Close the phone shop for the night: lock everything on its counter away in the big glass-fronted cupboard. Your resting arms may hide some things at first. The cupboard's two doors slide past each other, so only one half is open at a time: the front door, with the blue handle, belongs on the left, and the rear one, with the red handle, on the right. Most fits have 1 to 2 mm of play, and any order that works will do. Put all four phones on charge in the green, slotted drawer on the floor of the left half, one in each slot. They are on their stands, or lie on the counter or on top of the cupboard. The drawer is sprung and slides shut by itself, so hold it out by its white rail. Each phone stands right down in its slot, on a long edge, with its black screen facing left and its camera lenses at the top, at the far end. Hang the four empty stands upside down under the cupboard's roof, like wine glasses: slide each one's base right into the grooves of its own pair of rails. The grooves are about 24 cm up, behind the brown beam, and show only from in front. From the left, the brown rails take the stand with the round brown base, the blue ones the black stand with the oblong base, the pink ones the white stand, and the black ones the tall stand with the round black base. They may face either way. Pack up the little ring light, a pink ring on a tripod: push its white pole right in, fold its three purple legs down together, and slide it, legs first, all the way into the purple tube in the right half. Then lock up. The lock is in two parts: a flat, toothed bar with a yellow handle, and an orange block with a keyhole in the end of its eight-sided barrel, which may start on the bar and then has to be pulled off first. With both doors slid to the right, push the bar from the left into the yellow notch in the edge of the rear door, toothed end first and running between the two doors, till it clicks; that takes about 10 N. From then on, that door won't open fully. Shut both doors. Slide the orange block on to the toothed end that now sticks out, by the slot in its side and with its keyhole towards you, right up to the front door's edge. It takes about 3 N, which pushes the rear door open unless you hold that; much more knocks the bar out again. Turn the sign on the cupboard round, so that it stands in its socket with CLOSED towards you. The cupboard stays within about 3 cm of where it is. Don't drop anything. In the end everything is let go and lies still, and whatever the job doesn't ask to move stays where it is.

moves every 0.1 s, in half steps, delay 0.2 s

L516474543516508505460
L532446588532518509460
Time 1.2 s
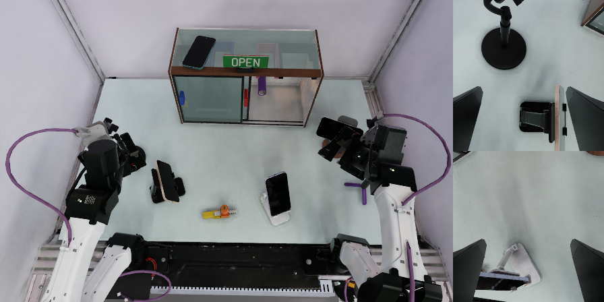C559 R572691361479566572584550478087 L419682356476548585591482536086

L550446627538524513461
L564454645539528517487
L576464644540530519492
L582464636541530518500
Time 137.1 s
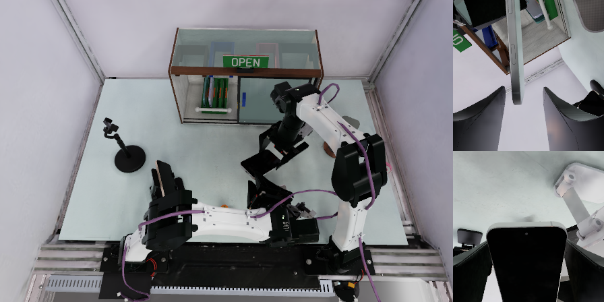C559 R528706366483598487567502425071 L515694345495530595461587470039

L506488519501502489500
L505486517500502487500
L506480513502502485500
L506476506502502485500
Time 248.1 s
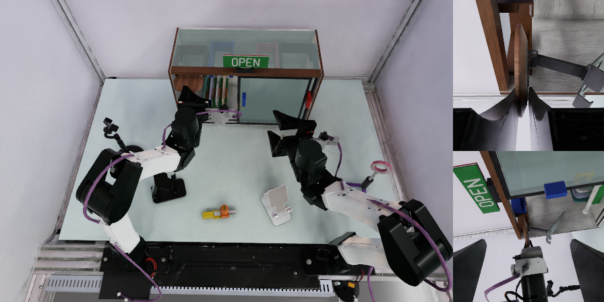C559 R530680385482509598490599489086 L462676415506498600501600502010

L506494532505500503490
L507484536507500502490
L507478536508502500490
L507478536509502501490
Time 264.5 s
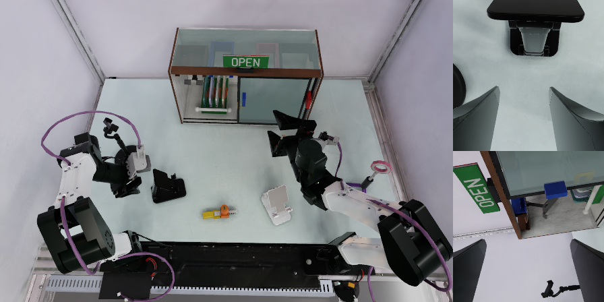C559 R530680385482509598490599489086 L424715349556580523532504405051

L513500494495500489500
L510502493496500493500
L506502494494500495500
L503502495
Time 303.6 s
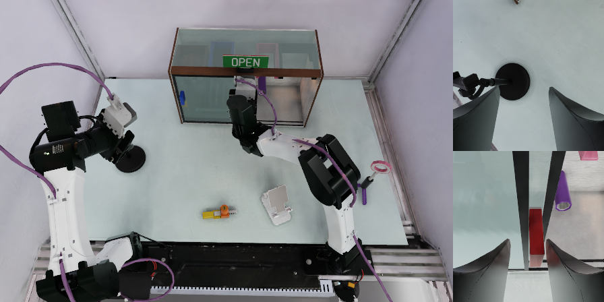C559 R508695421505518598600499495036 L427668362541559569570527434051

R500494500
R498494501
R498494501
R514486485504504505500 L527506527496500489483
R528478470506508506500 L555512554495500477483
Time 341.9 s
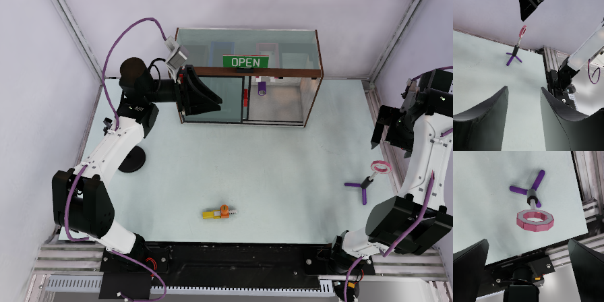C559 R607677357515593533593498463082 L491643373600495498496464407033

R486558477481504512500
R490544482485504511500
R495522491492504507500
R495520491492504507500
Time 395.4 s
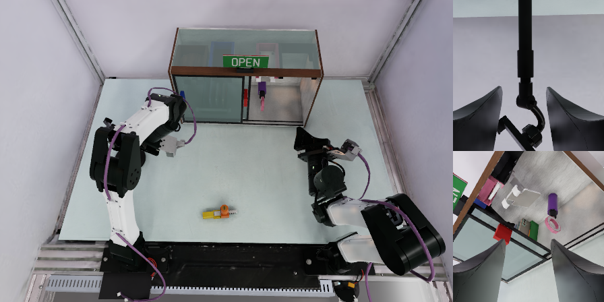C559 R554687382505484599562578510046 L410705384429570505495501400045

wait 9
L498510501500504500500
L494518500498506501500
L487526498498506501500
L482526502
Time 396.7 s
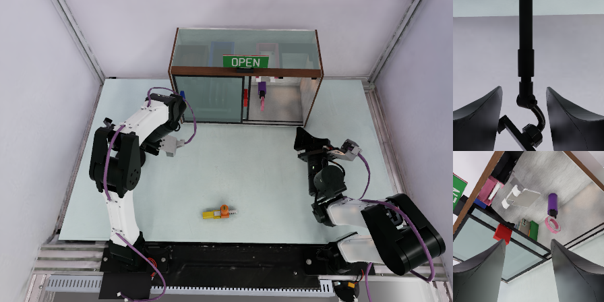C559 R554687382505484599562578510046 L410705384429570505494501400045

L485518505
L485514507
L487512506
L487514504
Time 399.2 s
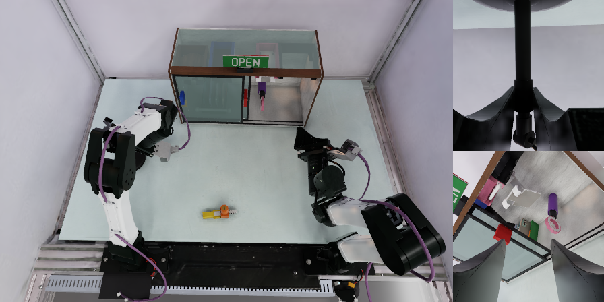C559 R554686382505483598562578510046 L404713384429570507491501400018

R422480506506500505500 L513440489501494489490
R429480520503494503500 L529418487516492478490
R444488534498492501500 L541402485530488470490
R478488549500500500500 L554398471541482458490
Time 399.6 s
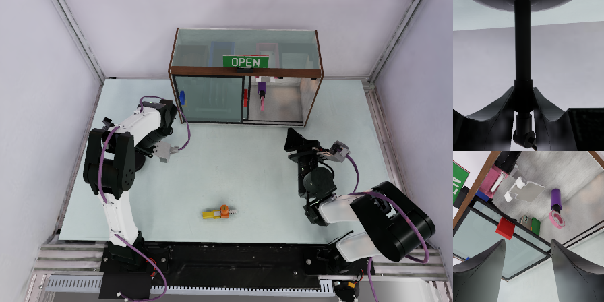C559 R545688382505483598563577510046 L404710383431572504492498400018

R496488554500504500500 L565402461545480450490
R500494540 L586422460547478437490
R493492525 L599442463547476429490
R485494513 L616462474545472417490
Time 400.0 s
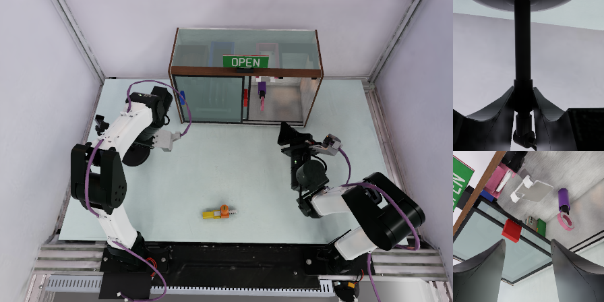C559 R543686387507483598563577510046 L410697379444582514500518402018

R485494511 L630476487543472409490
R485494511 L644486499535472403490
R485494511 L656492510532474400490
R487496511 L668494523526476395490
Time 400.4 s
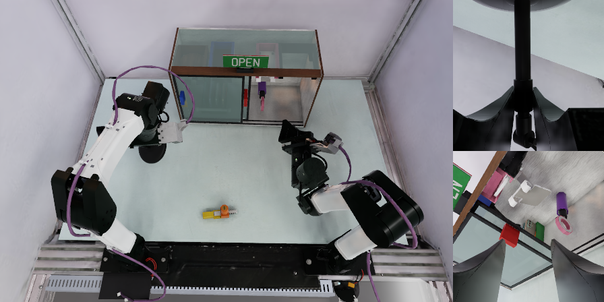C559 R543686388507482598563577509046 L422691372471592526520532407018

R491502505 L680492532523480394490
R494506502 L688486544518484392490
R498504501 L695476552516488390490
L704456562517496388490
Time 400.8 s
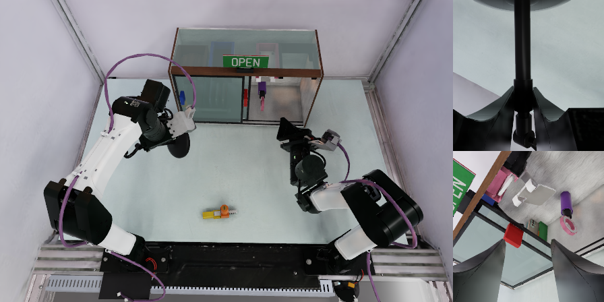C559 R542685389506482598563577510046 L440692371504594533543528414018

L709438571520504385490
L711412572525514385490
L711390572529524384490
L706362569534536387490
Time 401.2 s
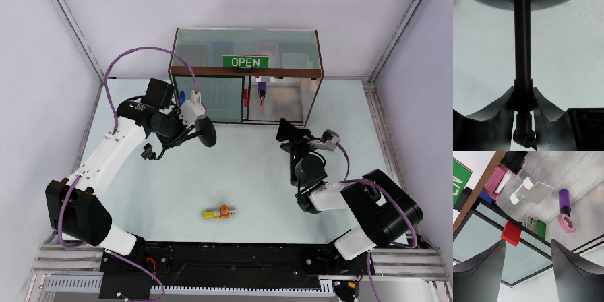C559 R541686389505483598563577510046 L460691376539584538557511418018

L703344566541544389490
L695340560546552400490
L686340553550556407490
L682376546549558422490
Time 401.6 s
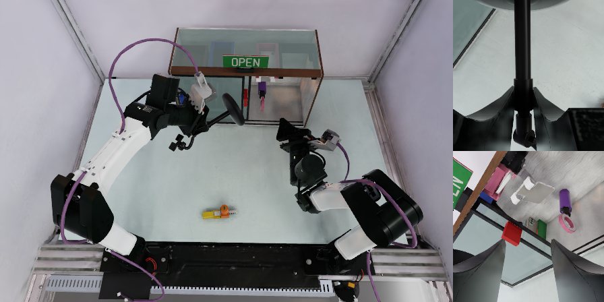C559 R541686389505483598563577510046 L482682384570558542553496416018

L679408542546558431490
L671442538543552444490
L666460534541546451490
L654460529543536455490
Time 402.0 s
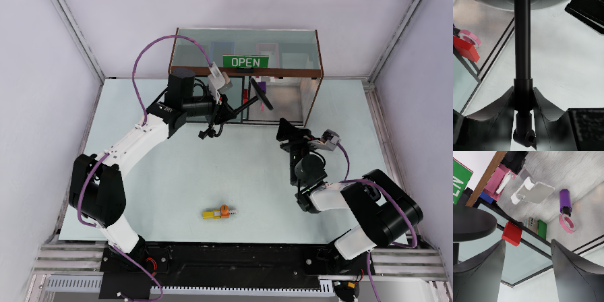C559 R541686389505483598563577510046 L503679392588533533537492408018

L645454528545530457490
L629470512539530463490
L617488499530530470490
L584468495527526473490
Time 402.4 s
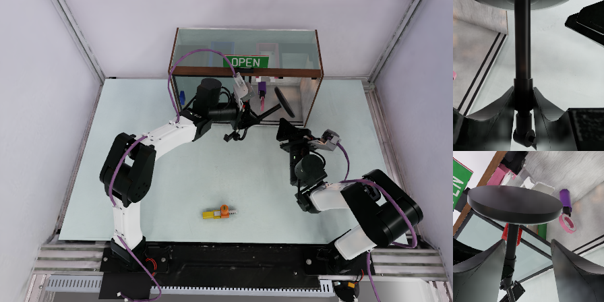C559 R541686389505483598563577510046 L522693397594526524527491404018

L560442496527520473490
L542410501528518470490
L537394505532516467490
L537396505530516470490
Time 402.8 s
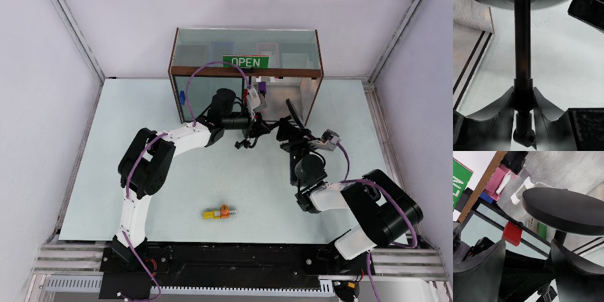C559 R541686389505483598563577510046 L530704395595526519522490403018

L534400502528516470490
L532408501527516473490
L527426498524514478490
L520450496520512483490
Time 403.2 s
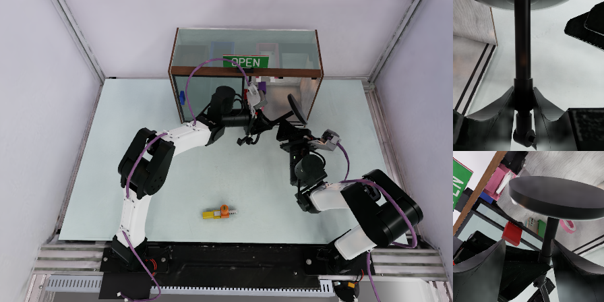C559 R541686389505483598563577510046 L532698397596521519520493402018

L513470496513506489490
L508484500510502493490
L505492503505500496490
L500500506
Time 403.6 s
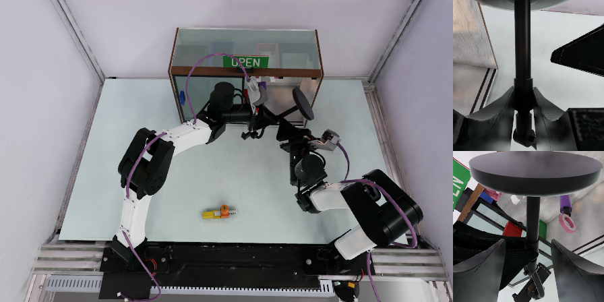C559 R541686389505483598563577510046 L534691396598512514514499401018

L498506507
L498508507
L498510507
L497508505
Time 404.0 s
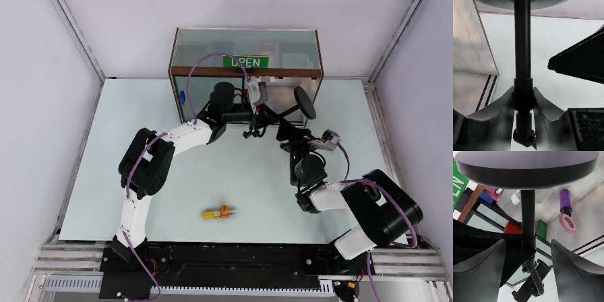C559 R541686389505483598563577510046 L535689396599510513513501401018

L497506505
L497502505
L497502505
L497500505
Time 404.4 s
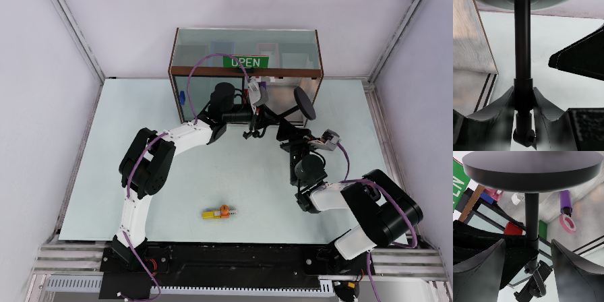C559 R541685389505483598563577510046 L535690396599510513513501401018

L497500503
hold
hold
hold
hold
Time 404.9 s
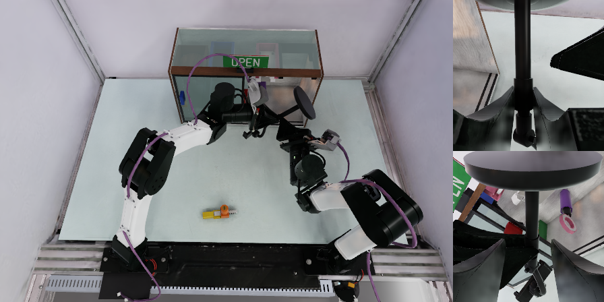C559 R541685389505483598563577510046 L535690396598510514514501401018

R505500509
R508500518500504500500
R508498527
R505502530
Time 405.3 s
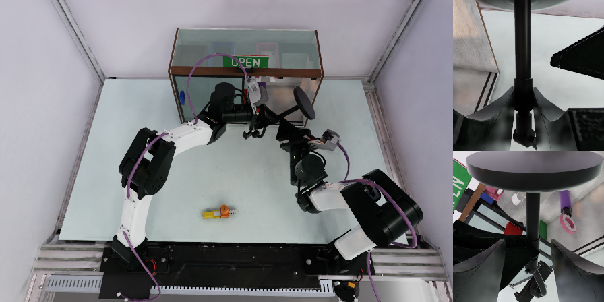C559 R542685390506483598562578510046 L535691396598511514514501401018

R503508530
R499512532
R495516531495494497500
R492520528492494496500
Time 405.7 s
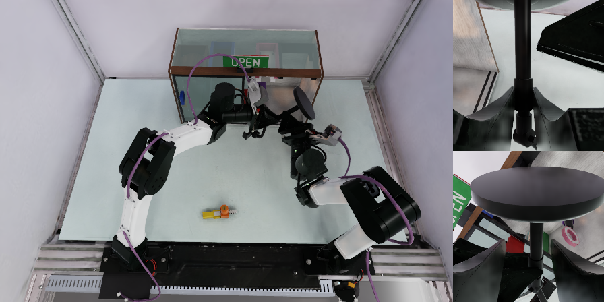C559 R544682394509480598562578510046 L535691396598511514514500401018

R491524524492494496500
R490522522492494496500
R491524524491494497500
R493522523491494497500
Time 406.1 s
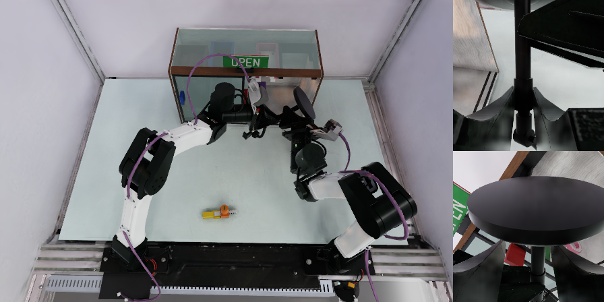C559 R544681398510479597561578511046 L535691396598511514514500401018

R491522519491494497500
R492526513490494495500
R490532507490494495500
R491532505490494495500
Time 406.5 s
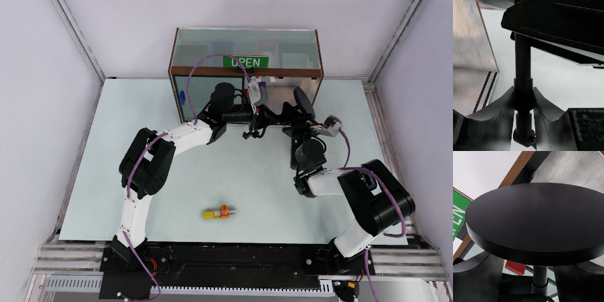C559 R544680400510479597561579511046 L535691396598511514514500401018

R491530505490494495500
R493528504492494496460
R493524504492496496460
R497518503495498497467
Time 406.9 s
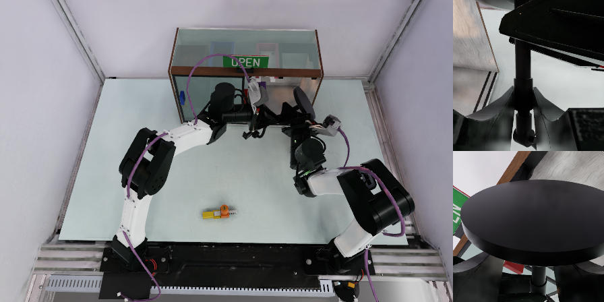C559 R544681401509480598562578511040 L535691396598511514514500401018

R491504497499496498486
R491504497499496498486
R491504497499496498486
R491504499
R491504499
R491504499
R493504498
R493504498
R493504498
R493504498
R493502498
R493502498
R493502498
R493504498
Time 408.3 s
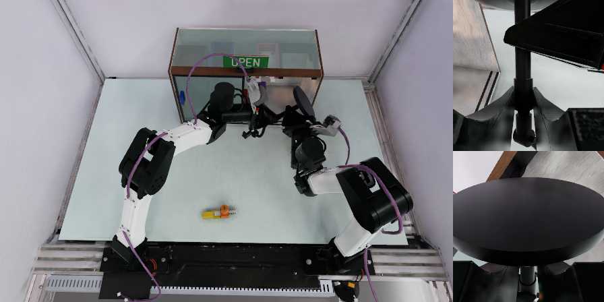C559 R545683402509482598562578509015 L535691397598511515515501401018

R493502498
R493502498
R493502498
R495502497
R495502497
R495502497
R495502497
R495502497
R495502497
R495502497
R496502499
R496502499
R496502499499498498514
R496502499499498498514
R496502499499498498513
R522496504501510504500
R536488508503516510500
R538486507503518510500
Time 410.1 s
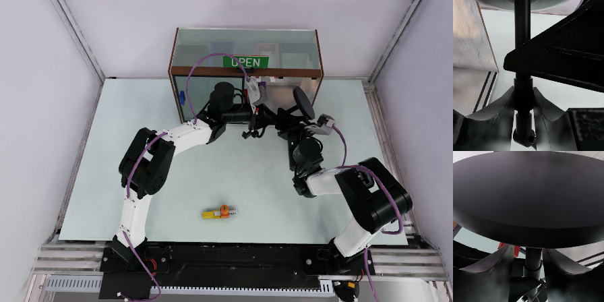C559 R539685400500484599565575512028 L535691396598511514514500401018

R536486508503516510500
R532488507503514510500
R523492505501512510500
R516494505500510508500 L499502504
R510496505498508507500 L498502507
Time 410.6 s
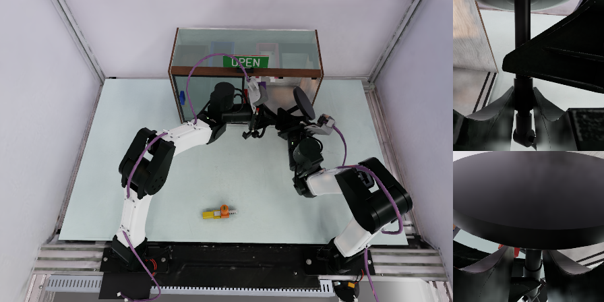C559 R539685400500484599564576512028 L535690396599511513513500401018

R510496505497506505500 L496502508
R513496507497508505500 L496502508
R515496508499508503500 L497502505
R514492506501508504500 L497500505
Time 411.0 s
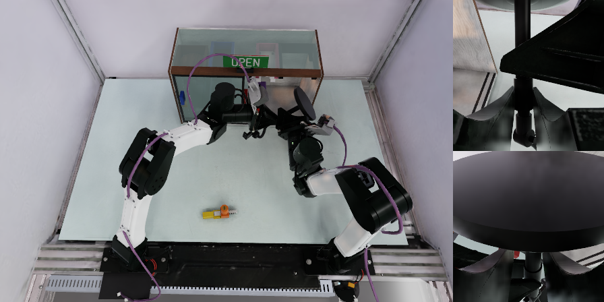C559 R540686400500485599563577512028 L535690396599511513513500401018

R514492506501508504472 L497502505
R512492505501508504472 L497500503
R509488503501506504483 L499502503
R508486504503506503486 L498504501
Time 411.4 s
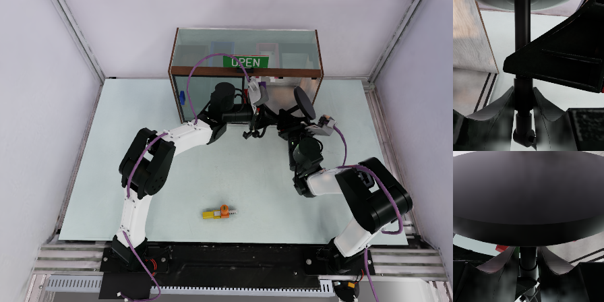C559 R540687401501486599563577510016 L535690396598511514514500401018

R508488504503506503486
R506488505503504501486 L498504501
R508488504
R508488504
R505488503
R505488503 L499504498
R504488501 L499504498
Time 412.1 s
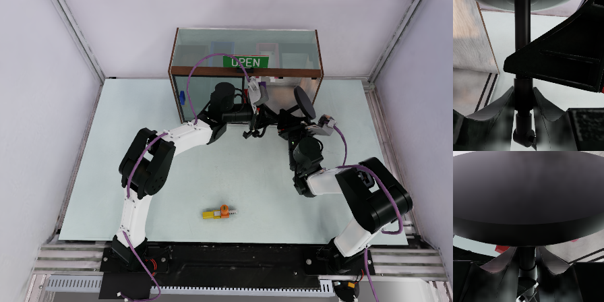C559 R540687401502486599562578510015 L535690396598510514514501401018

R504490501 L499504498
R504490501 L499506498
R504490501 L499506498
R504490501 L501506497
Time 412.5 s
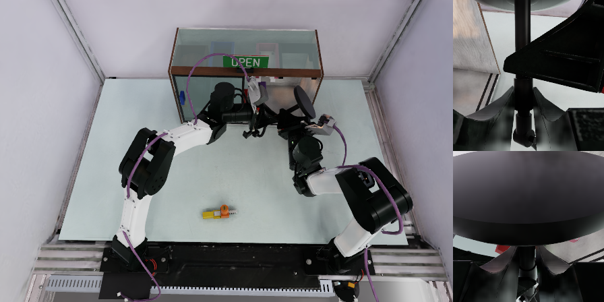C559 R540686401502487599562578509015 L535690396598510515515501401018

R504490501 L501506497
R504492499 L499506498
R504492499 L499506498
R504492499 L499506498
R504492499 L501506497
R504492499 L499506498
R502492499 L499506498
R502492499 L499506498
R504492499 L499506498
R502494499 L499506498
R502494499 L499506498
R502494499 L499506498
R503494501 L499506498
R503494501 L499506498
R503494501 L499506498
R502494499 L499506498
R503494501503502501514 L499506498
R502494499503502501514 L499506498
R502494499503502501513 L499506498
R485514498495492497500 L501496502
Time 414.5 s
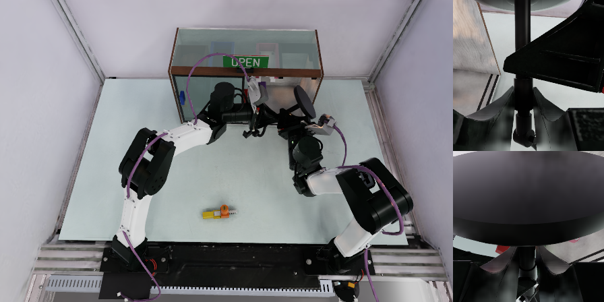C559 R542685401505485599562578509021 L535690396598511514514501401018

R479520498494488495500 L501496504
R479520498494488495500 L501496504
R481520500494490495500 L501496504
R483516499494490495500 L501496502
R487514500494490495500 L501496502
R489510499494490495500 L501496502
R494506500494490495500 L501496502
R494508500494492495500 L501496502
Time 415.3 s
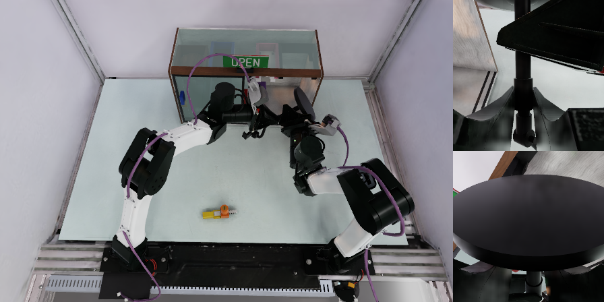C559 R543683401508483598561579508028 L535691396598511514514500401018

R493508498495492497500
R496508499495494497500
R496510499495494497500
R493510498495496497500
